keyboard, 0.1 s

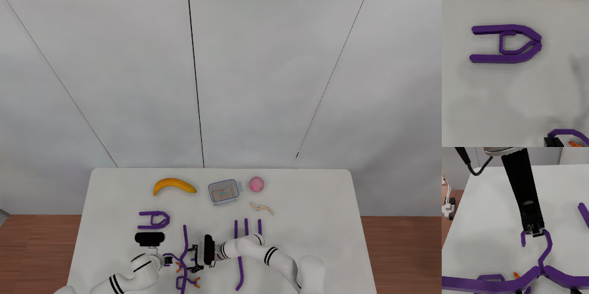R -100 1296 245, -66 75 -1, 0 1 100, 64. L -207 1289 245, 1 96 27, 100 -1 0, 5. Camera 1351, 1 87 50, 100 -1 0

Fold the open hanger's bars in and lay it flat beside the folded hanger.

R> a8 L> x5
